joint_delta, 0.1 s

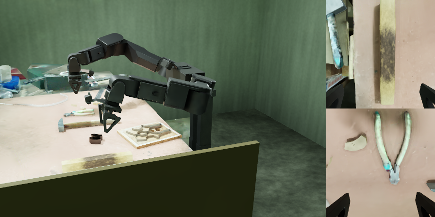R joints -116 32 118 -74 59 41 -81, 657 -244 140, 0 0 -100, 10 100 1, 77. L joints 108 -60 -93 79 93 17 -84, 638 422 184, 34 -2 -94, -5 -100 0, 89. Torso joints 12. Base. Camera 884 1683 714, -34 -88 -34, -93 36 0

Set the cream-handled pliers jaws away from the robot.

R478522508490506491485503 L500500500500500500500501 B500500499
